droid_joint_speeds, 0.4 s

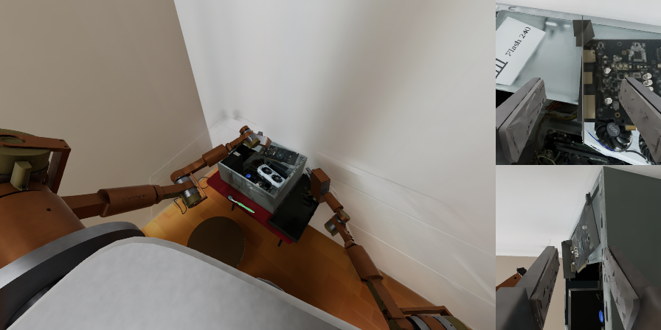R joints 129 -103 -95 -43 121 14 -39, 744 -33 226, 80 58 -18, -6 -21 -98, 27. L joints 36 95 -73 -55 0 61 -31, 846 270 253, 64 -6 -77, -9 -100 0, 44. Base. Head 23 49. Camera 114 22 919, 61 28 -74, 38 -92 -4

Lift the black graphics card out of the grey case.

[0.03, -0.05, 0.09, 0.09, 0.08, 0.04, -0.17, 0.70, 0.00, 0.00, 0.07, 0.02, -0.03, -0.03, -0.05, 0.50, 0.000, 0.000, 0.000, 0.00, 0.00]
